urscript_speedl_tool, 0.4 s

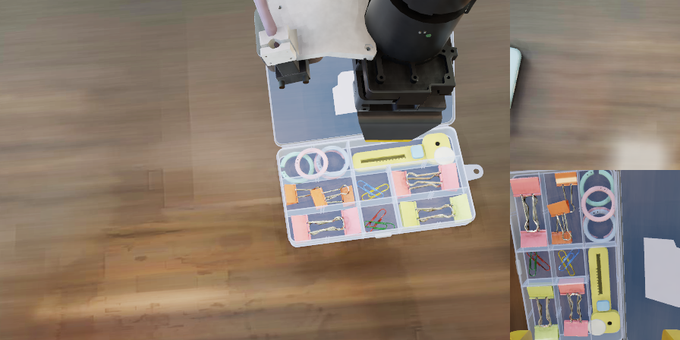R 68 553 285, -16 99 -3, -7 2 100, 50. L -355 386 233, -3 88 48, 100 -1 7, 94. Camera 707, -4 93 37, 100 4 0

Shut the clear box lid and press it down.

speedl(in_tool([-0.017, 0.045, -0.002, 0.02, 0.05, -0.02]), a=5) # right
rq_move(120) # right
speedl(in_tool([0.000, 0.000, 0.000, 0.00, 0.00, 0.00]), a=5) # left
rq_move(0) # left
